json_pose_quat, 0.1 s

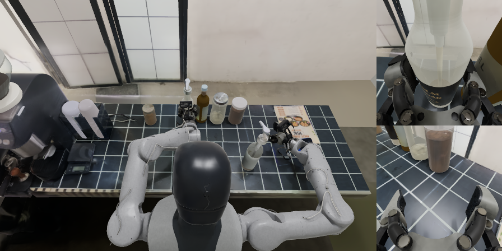R 524 -419 135, 74 63 -24, 64 -77 0, 105. L 695 28 124, 99 8 -14, 8 -100 0, 77. Camera -135 33 1117, 57 -1 -82, 0 -100 1
{"right": {"position": [0.524, -0.419, 0.135], "rotation": [0.212, -0.739, -0.269, -0.580], "gripper": 0.105}, "left": {"position": [0.695, 0.028, 0.124], "rotation": [0.028, -0.753, -0.031, -0.657], "gripper": 0.077}}

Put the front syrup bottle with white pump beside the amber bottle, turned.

{"right": {"position": [0.524, -0.419, 0.134], "rotation": [0.212, -0.740, -0.269, -0.579]}, "left": {"position": [0.695, 0.029, 0.123], "rotation": [0.031, -0.753, -0.033, -0.656], "gripper": 0.087}}
